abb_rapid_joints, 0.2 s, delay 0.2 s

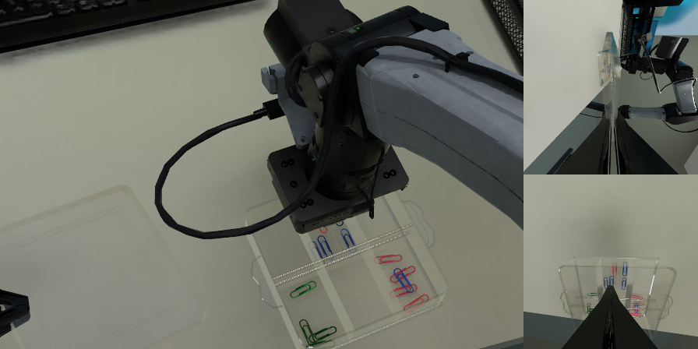R joints 27 109 76 -52 -3 4, 321 -53 54, 5 10 -99, 40 -91 -7, 0. L joints 37 99 44 -83 63 47, 201 195 118, 27 -91 -30, 16 -27 95, 8. Camera 2 -7 707, 48 1 -88, 2 -100 -1
T_ROB_R: MoveAbsJ [27.4,108.7,76.5,-52.4,-3.4,3.8], vmax, fine, tool0;
T_ROB_R: g_MoveTo 0.0;
T_ROB_L: MoveAbsJ [37.2,99.0,43.5,-82.5,63.0,47.0], vmax, fine, tool0;
T_ROB_L: g_MoveTo 7.7;

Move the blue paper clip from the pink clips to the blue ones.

T_ROB_R: MoveAbsJ [23.7,93.7,64.4,-51.6,-1.4,-1.0], vmax, fine, tool0;
T_ROB_L: g_MoveTo 0.0;
